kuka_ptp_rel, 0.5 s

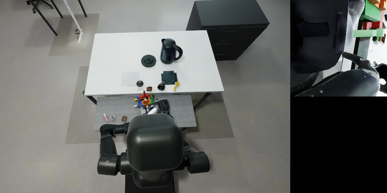R joints -12 -6 20 14 -67 1 -22, 482 -74 -28, 65 36 -67, 66 16 73, 13, tips -1 102 165, -2 140 179, -10 98 117, -31 99 119, -48 100 120. L joints -39 22 -78 -14 130 2 -33, 415 -20 38, 94 19 -28, 19 -98 -4, 13, tips -6 116 156, -7 157 166, 8 110 110, 33 113 109, 41 114 111. Camera 40 24 1092, 40 1 -92, -2 -100 -2

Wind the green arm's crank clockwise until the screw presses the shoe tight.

R: PTP_REL {A1 0.67, A2 -0.15, A3 0.05, A4 -0.47, A5 -0.07, A6 -0.09, A7 -0.20}
R: GRIP(0.0)
L: GRIP(0.0)
